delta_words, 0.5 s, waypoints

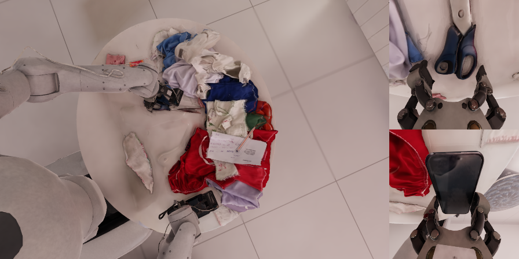R -31 1062 -183, 0 100 0, 42 0 -91, 81. L -172 1098 280, 0 100 0, -32 0 -95, 103. Camera 1107, 0 99 13, 100 0 0

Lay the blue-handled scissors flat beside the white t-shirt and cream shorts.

R left 5 up 10 away 7 tipaway 1 ccw 1 tipright 2 close 41 L up 6 away 2 tipaway 0 open 3
